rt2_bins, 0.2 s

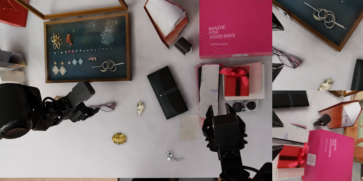R 244 -257 176, 63 11 -76, 17 -99 0, 33. L 253 169 86, 13 -17 -98, -80 -60 -1, 61. Camera 309 -216 876, -2 27 -96, 1 -96 -27

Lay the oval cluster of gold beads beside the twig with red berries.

0 128 128 128 128 128 128 178 87 106 128 128 128 82 110
